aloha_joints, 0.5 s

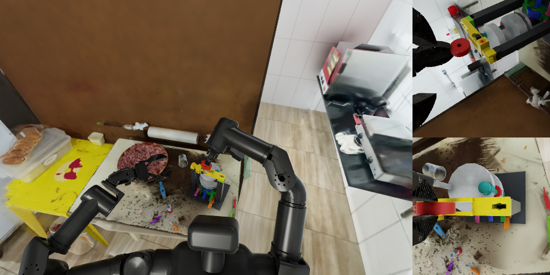R joints -136 -7 112 -71 83 -72 -38, 481 24 372, 9 25 -96, -92 38 1, 18. L joints 68 76 80 -130 -121 -5 36, 426 222 414, 55 -80 -26, 80 40 45, 65. Camera -121 26 1207, 68 1 -73, 4 -100 2
[1.186, 1.332, 1.395, -2.269, -2.107, -0.083, 0.631, 0.62, -2.378, -0.123, 1.948, -1.244, 1.443, -1.259, -0.661, 0.17]

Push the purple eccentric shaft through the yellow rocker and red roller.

[1.186, 1.332, 1.395, -2.269, -2.107, -0.083, 0.631, 0.61, -2.381, -0.127, 1.953, -1.248, 1.441, -1.258, -0.662, 0.00]
